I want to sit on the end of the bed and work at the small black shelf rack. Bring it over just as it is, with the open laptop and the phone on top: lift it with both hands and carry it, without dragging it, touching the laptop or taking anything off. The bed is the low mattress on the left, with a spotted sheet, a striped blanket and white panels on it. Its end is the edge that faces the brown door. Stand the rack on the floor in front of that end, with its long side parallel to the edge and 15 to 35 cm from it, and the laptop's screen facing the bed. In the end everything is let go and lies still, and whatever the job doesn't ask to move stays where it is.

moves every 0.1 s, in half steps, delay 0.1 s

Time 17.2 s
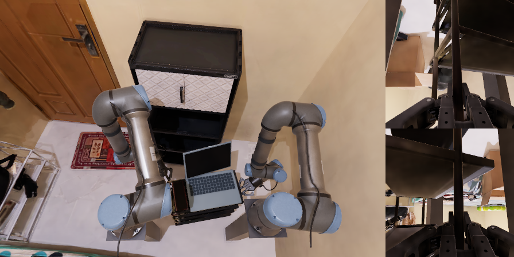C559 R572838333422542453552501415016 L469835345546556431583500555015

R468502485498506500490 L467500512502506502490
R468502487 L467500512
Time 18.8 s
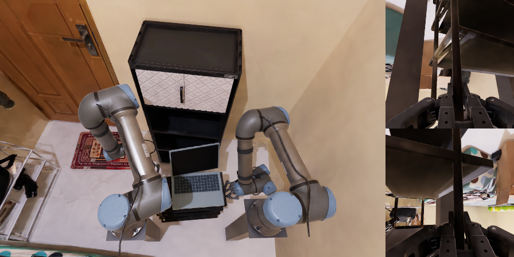C559 R549839330420542458546500411016 L447835351540556428587500549015

R467502500500502502490 L464502505500502502490
R467502500 L464502505
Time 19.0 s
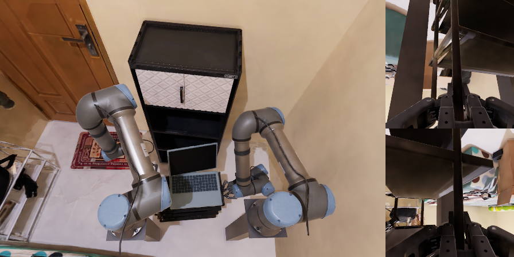C559 R545839330419542459546500411016 L444835351540556428587500549015

R467502502 L464502505
R465500501 L462502505
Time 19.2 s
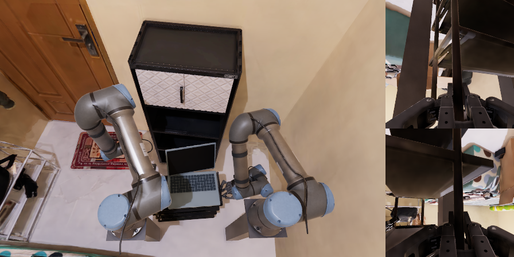C559 R542839331419542459545500411016 L440836352540557428588500548015

R467502502 L464502505
R467502502 L465502503
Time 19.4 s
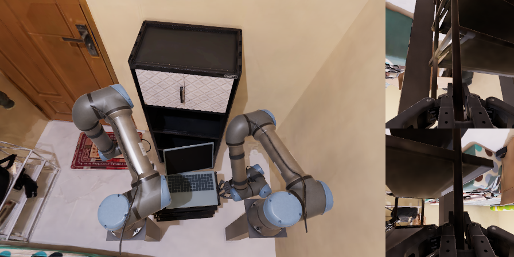C559 R539839331419542459545500411016 L437836353540557428588500548015

R469502502 L465504503
R467500502 L465502503
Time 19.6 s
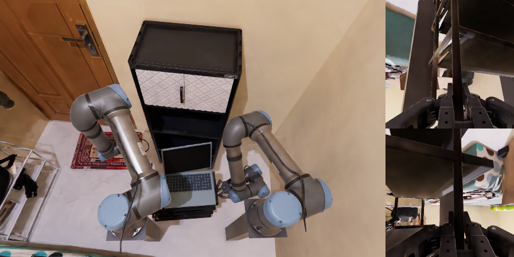C559 R536840332419542459545500411016 L434836353540557428588500548015

R467500502 L465502503
R467500504 L463502503
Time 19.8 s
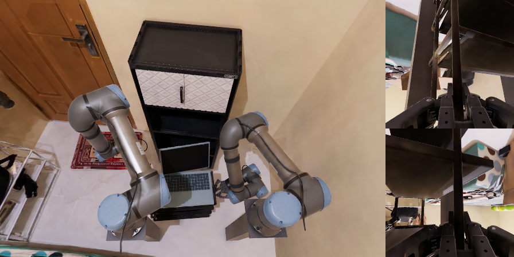C559 R534840332419542459545500411016 L432836353540557428588500548015

R469500504 L465502503
R469500504 L465502503
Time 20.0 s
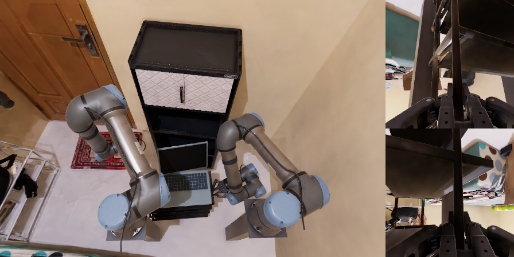C559 R531840333419542459545500411016 L429836354540557428588500548015

R467502502 L465502503
R467502504 L463502501
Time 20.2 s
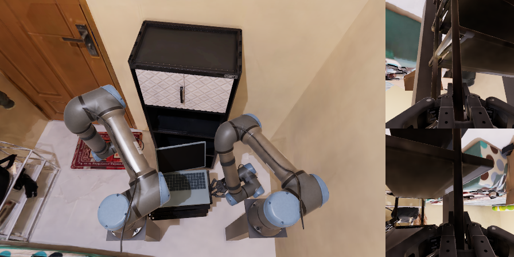C559 R528840333419542459545500411016 L426836354540557428588500548015

R469500504 L463502501
R469500504 L465502501
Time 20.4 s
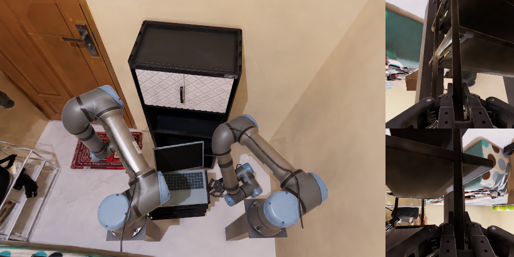C559 R524840334419542459545500411016 L422836354540557428588500548015

R469500502 L465502501
R469502502 L465502501500498500490
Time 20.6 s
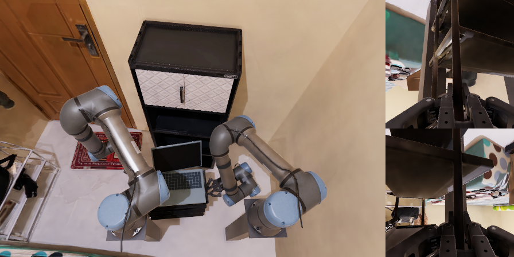C559 R522840334419542459545500411016 L420836355540557428588500548015

R469502504500498500490 L465502501
R469502504 L465502501
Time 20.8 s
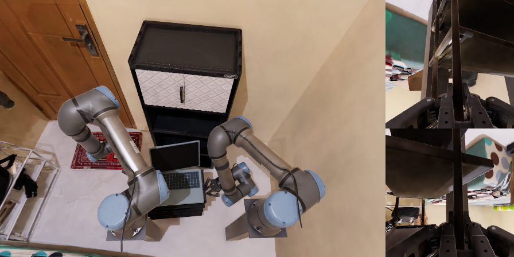C559 R519840335419542459545500411016 L417836355540557428587500549015

R469500504 L463502501
R466498505 L463502501
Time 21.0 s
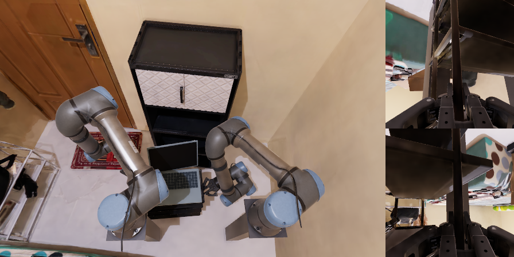C559 R516840335420542458546499411016 L414836355541557428587500549015

R468500506 L463504501
R469502504 L463504501
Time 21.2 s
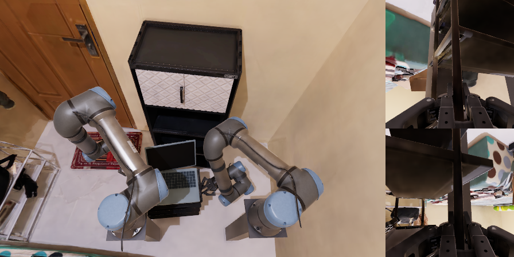C559 R513840336419542458546499411016 L410837356541557428587500549015

R469502504500498500490 L465502499
R469500504 L465502499
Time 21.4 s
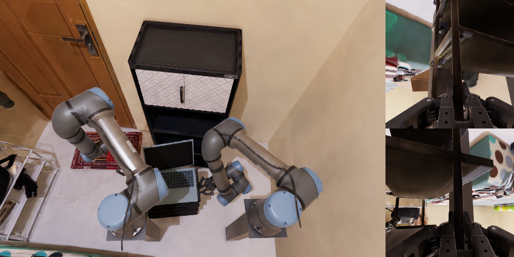C559 R510840336420542458546499411016 L408837356541557428587500549015

R469500504 L465502501500498500490
R466498505 L463502501
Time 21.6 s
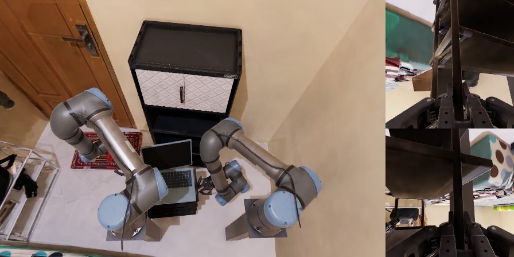C559 R508841337420543458546499411016 L405837356541557428587500549015

R466500505 L463502501
R469500504502498502490 L463502501
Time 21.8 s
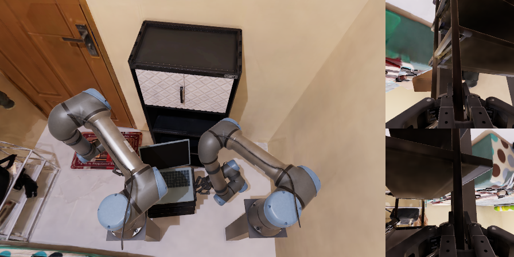C559 R504841337420543458547499411016 L402837356541557429586500550015

R468500506 L463502501
R467498504 L463502501
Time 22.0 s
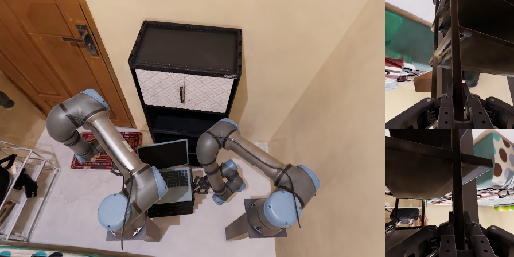C559 R502841337420542457547499412016 L400837356542557429586500550015

R466498505 L463502501
R467498504 L464502499
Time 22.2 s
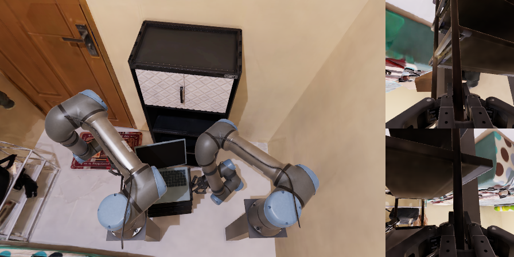C559 R499841338420542457547499412016 L397837356541557429586500550015

R466498505 L464502499500498500490
R467498504500498502490 L462502498
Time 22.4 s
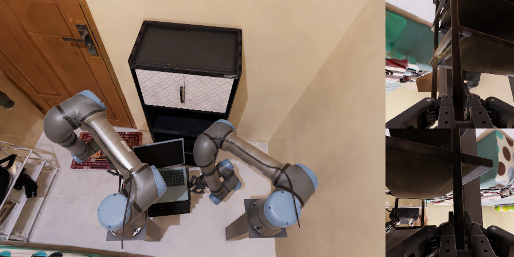C559 R496841338420542457547499412016 L394837356542557429586500550015

R466498505 L463502501
R467498504 L463502501
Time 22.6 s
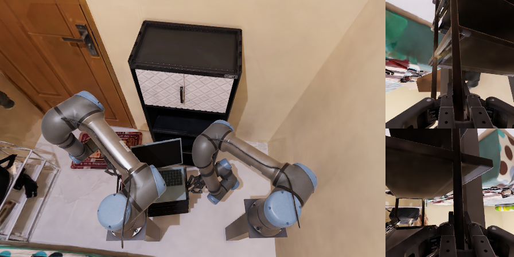C559 R493841339420542457548499412016 L391837357542557429586500551015

R467498504 L463502501
R467498504 L464502499
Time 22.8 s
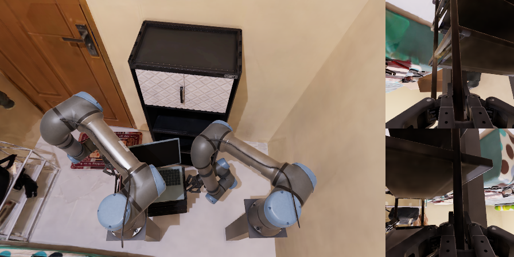C559 R490841339421542456548499412016 L388837357542557429586500551015

R467498504 L464502499
R467498504 L464502499
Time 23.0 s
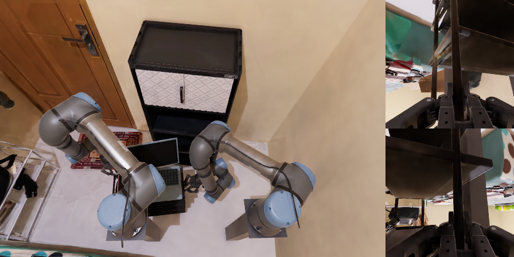C559 R487841339421542456548499412016 L384837357542557429586500551015

R467498504 L464502499
R467498504502498500490 L464502499
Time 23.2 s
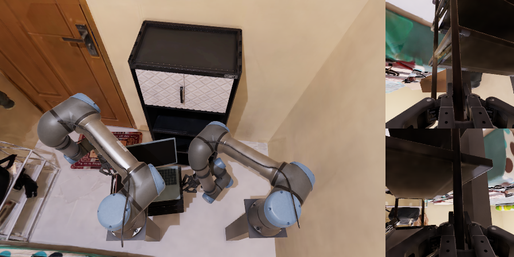C559 R484842340421542456548499412016 L382837357542557429586500551015

R467498502 L462502498
R465498501 L462502498
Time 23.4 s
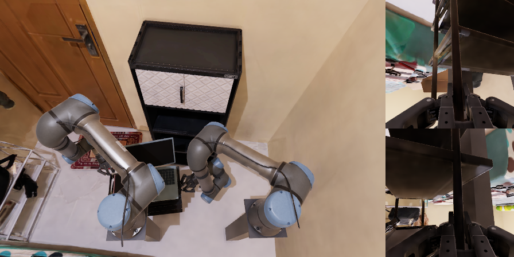C559 R482842340421543456548499413016 L379837357542557429586500551015

R465498501 L462502498
R465498501 L464502499
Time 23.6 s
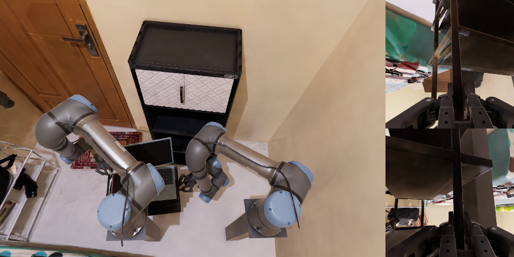C559 R478842340421543456549499413016 L376838357542557429586500551015

R467498502 L464502499
R465498499 L464502499
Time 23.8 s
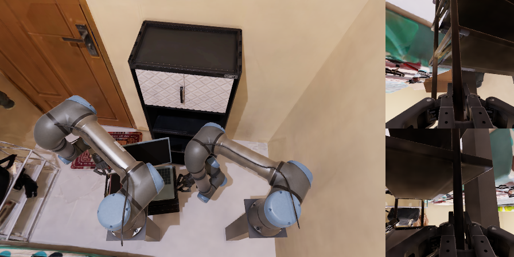C559 R476842340421543456549499413016 L373838357542557429586500551015

R465498499 L464502499
R465498499 L464502499
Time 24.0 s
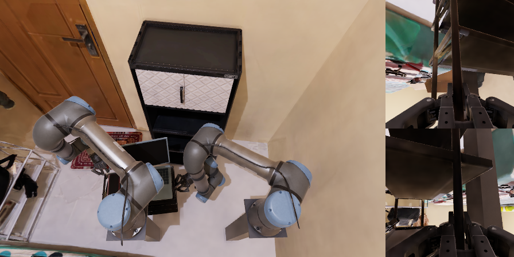C559 R473842340421543456549499413016 L370838357542557429586500551015

R465498499 L464502499
R465498499 L464502499
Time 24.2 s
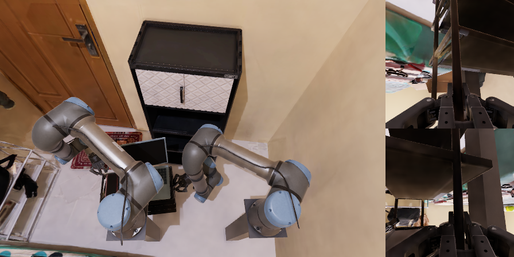C559 R470842340421543456548499413016 L367838357542557429586500551015

R465498499 L464502499
R466498497 L464502499
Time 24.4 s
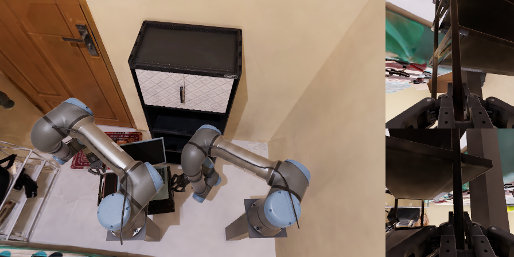C559 R467842340421543456548499413016 L364838357542557429586500551015

R466498497 L464502499
R466498497 L464502499
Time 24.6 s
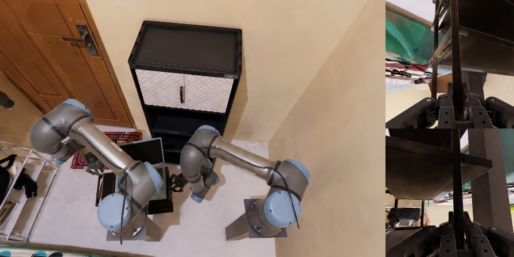C559 R464842340421543456548499413016 L361838357542557429586500551015

R466498497500502502490 L464502499
R464498495 L464502499
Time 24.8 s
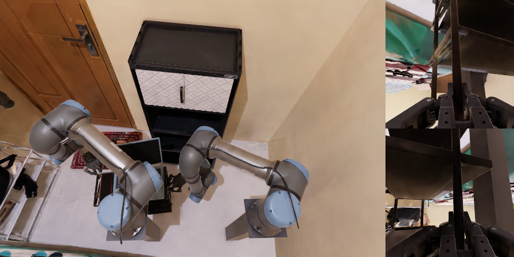C559 R461842340421543456548499412016 L358838357542557429586500551015

R466498495 L464502497
R469500494 L466502497
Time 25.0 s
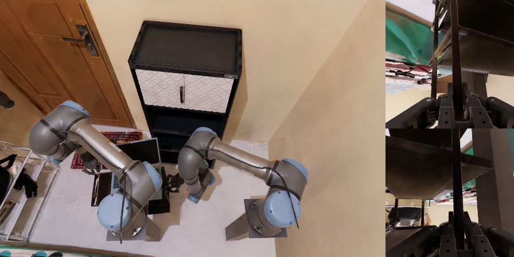C559 R457842339420542457548499412016 L355838358542557429586500551015

R469500494 L466502497500502500490
R467500491500502500490 L466502497
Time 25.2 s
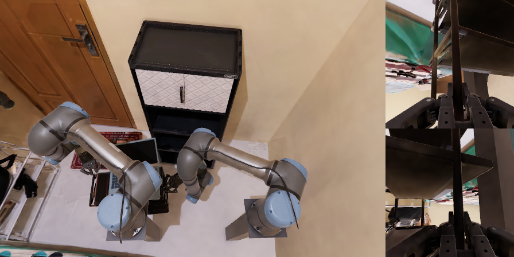C559 R455842339420542457548499412016 L352838357542557429586500551015

R469500492 L466502497
R469500492 L466502497500502500490
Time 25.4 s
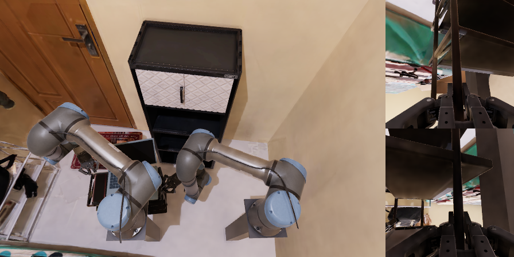C559 R452842338420543457547499412016 L349838357542557429586500550015

R467498491502502502490 L465502499
R467500491 L466502497500504500490
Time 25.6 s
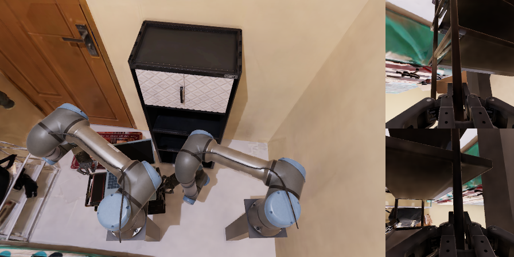C559 R449842338420543458547499411016 L346838357541557429587499550015

R467500489 L466502497
R469500490500502502490 L468502498498504500490
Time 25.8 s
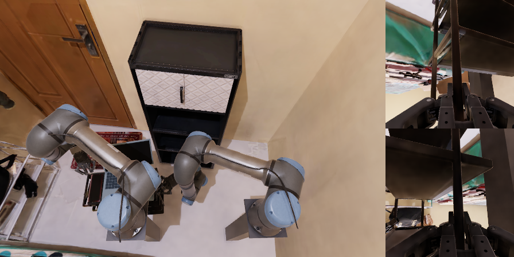C559 R446842337420543458546499411016 L344838357541557429587499549015

R470500488 L468502498
R470500488 L468502498500504502490
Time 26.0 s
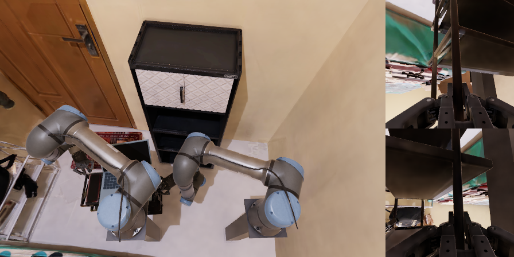C559 R443842336419543459545499411016 L341839358540557428588500548015

R469500490502502502490 L468502496
R470500488 L468502496500504500490
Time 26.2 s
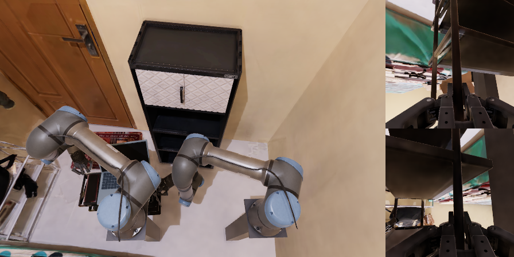C559 R440843335419543459545499411016 L338839357539557428588500548015

R470500488502504502490 L468502498
R470500488500504502490 L470502498500504500490
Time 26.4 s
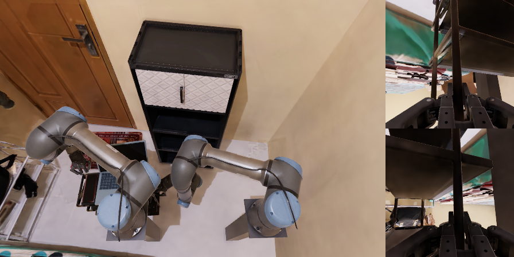C559 R437843334419542460544500410016 L336839357539557427588499547015

R470500486 L470502498
R470500486500504500490 L470502496500504502490
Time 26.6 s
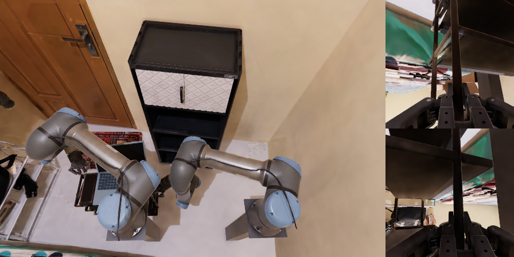C559 R435843333418542461543499410016 L333839357538557427589500546015

R470498486 L470502496500504500490
R471500484500504500490 L470502496
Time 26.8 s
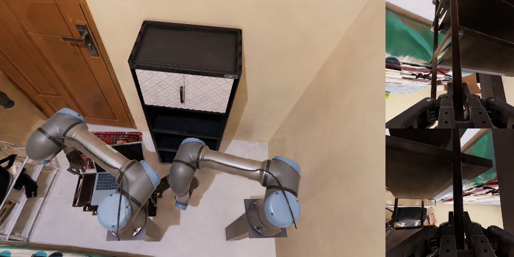C559 R432843332418543462541499409016 L331839357537557427589500545015

R468496485 L468500498500504500490
R469496484500504502490 L468500498498506500490
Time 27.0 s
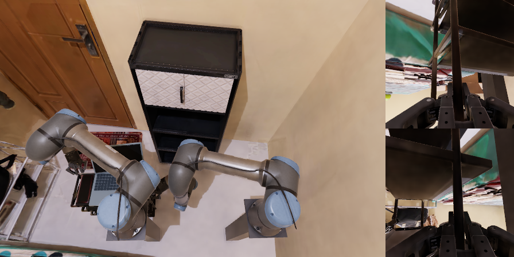C559 R429843331418543463541499409016 L328839357537557427590500544015

R471498484502504502490 L470502498
R471500484 L472502496500506500490
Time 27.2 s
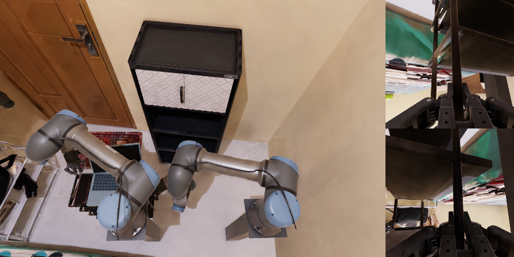C559 R426843329417543464539499408016 L326839357535556425590499543015

R471500484502504502490 L472502496
R471500482500504502490 L472502496500504502490
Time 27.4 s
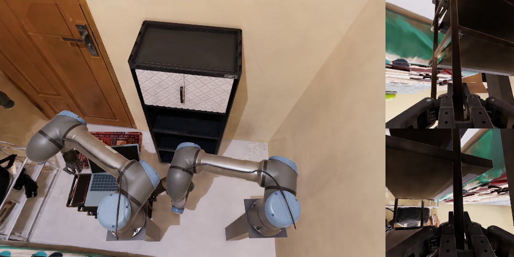C559 R424843328417543465539500408016 L324839357534557425591499541015

R471498482500506502490 L472500496500504500490
R473498482 L474502497500506500490
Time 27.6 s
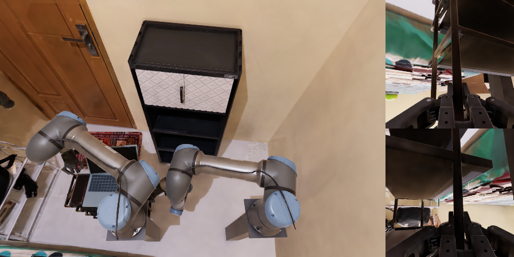C559 R421843327416543466537499407016 L322839357533557425591500541015

R473498482500504502490 L474500497
R473500482500504502490 L474504497500506502490
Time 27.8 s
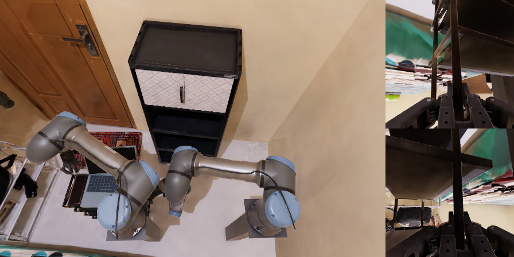C559 R419843325416543467536499407016 L320839357532557425592499539015

R473502480500506502490 L474504497
R473502480 L475504495500506500490
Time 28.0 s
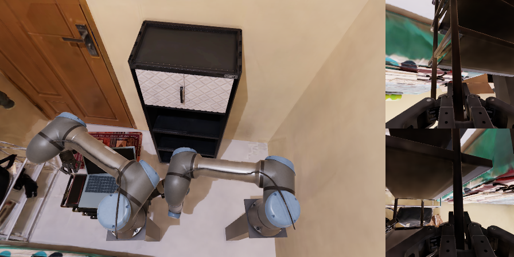C559 R416844323415543469534499406016 L318840357531557424593500538015

R475502483502506502490 L476504497498506500490
R484500489 L482502496
